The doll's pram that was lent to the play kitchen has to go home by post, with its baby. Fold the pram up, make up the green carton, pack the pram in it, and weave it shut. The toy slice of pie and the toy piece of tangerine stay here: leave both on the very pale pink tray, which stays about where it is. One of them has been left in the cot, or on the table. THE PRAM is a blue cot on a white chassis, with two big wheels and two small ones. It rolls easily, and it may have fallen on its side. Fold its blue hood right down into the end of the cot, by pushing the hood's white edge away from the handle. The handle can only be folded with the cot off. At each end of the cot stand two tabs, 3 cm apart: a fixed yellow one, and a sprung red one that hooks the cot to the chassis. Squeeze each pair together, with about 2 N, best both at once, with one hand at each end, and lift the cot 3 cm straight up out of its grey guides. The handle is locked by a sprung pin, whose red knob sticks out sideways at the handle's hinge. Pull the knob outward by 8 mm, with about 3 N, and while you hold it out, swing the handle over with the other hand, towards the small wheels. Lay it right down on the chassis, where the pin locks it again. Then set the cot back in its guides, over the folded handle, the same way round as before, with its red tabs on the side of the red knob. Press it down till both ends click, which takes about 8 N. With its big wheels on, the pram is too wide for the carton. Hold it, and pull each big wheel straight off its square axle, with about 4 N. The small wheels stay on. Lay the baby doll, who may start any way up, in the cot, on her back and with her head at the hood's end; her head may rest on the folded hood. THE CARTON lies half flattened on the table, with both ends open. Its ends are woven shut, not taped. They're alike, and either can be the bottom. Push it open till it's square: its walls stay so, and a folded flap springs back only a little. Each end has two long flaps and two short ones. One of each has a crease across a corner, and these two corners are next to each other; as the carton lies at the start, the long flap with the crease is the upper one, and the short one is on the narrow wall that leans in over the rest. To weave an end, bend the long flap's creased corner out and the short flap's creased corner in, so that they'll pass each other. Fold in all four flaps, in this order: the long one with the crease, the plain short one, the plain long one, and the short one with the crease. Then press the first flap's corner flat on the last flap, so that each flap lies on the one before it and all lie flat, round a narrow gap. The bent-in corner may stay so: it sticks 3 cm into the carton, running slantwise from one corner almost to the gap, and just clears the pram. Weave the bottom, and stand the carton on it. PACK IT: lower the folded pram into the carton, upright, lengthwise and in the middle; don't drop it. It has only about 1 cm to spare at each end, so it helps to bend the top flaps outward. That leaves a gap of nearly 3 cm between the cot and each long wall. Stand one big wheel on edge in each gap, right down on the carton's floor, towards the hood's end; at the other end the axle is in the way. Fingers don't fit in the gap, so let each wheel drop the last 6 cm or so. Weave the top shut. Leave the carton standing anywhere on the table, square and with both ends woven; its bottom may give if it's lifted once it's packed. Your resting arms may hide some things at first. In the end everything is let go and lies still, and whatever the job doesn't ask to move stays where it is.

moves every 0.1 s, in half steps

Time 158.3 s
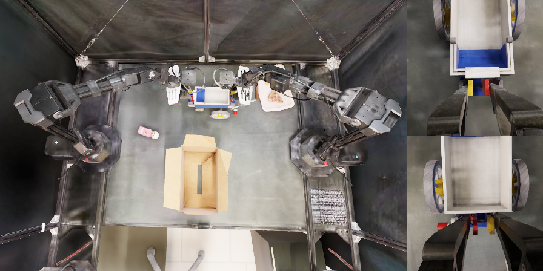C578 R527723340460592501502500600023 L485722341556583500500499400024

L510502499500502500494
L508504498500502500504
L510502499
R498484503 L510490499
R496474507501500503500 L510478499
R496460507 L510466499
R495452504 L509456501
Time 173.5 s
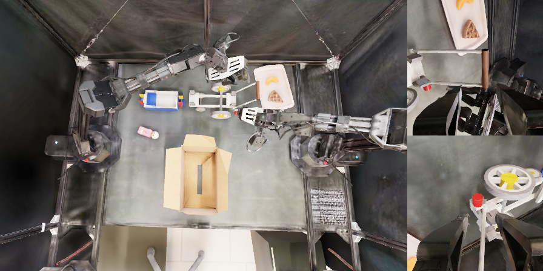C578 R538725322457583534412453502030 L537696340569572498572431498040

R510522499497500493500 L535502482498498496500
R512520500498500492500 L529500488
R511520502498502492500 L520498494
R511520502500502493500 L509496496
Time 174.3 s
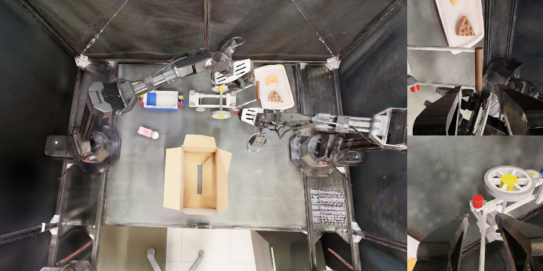C578 R538725322457584534412453502030 L542698338570571498571430501040

R506514502 L500514500
R503512502500500496500 L502512501503502502500
R505512503 L498516499
R503510502 L497510501
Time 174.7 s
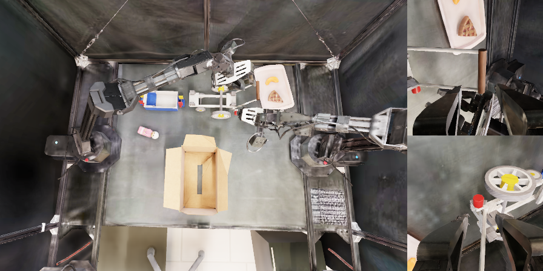C578 R538725322457584534411454502030 L542699338570572497572430501040

R504512500 L499504502
R504512500 L499504497
R502510501
R504512500
R503512502
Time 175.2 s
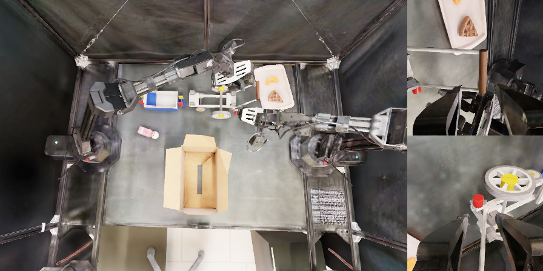C578 R538725322457584534411454501030 L542700339570572498572430501040

R503512502
R504512500
R504512500
R503512502
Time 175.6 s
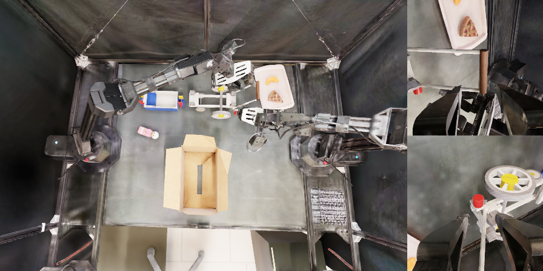C578 R538725322457584534411454501030 L542700338569572498572431500040

R505512503
R504512500
R504512500
R503510502
R504512500
R504512500
R504512500
R504512500
R504512500
R503512502
R506512502
R503512502
R504512500
R504512500
R497532505 L519512496500502500500
R494548510499504497500 L536522492500504500500
R491556511 L545526489
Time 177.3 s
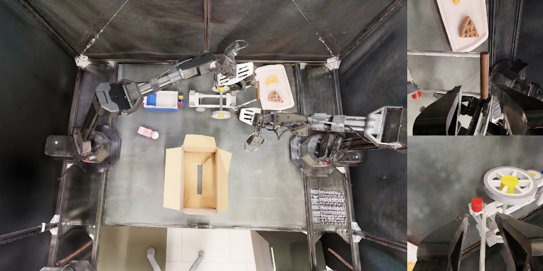C578 R536728323456583535412452503030 L545703338569573497572431498040

R496554510499502494500 L541520488499504497500
R503546507500500493500 L529510492
R504540509500500493500 L523506498
R502536508500500493500 L522506500
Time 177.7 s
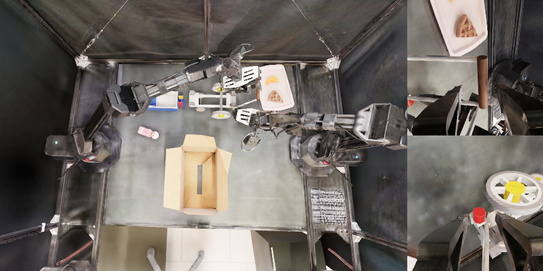C578 R534733324456583535412452502030 L550706337569572496572431497040

R502534508499500494500 L520506499
R501530510 L519506496
R499524509 L517502496
R502520508 L512496496
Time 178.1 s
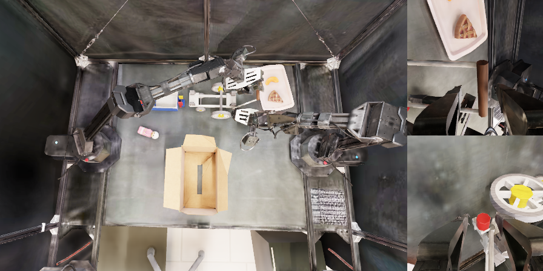C578 R533736325456583534412453502030 L552708337569572496572431497040

R501516506 L507494497
R504512505499502497469 L506494499499500497460
R504512505499502497469 L506494499499500497460
R504512505499502497484 L504494498501500498475
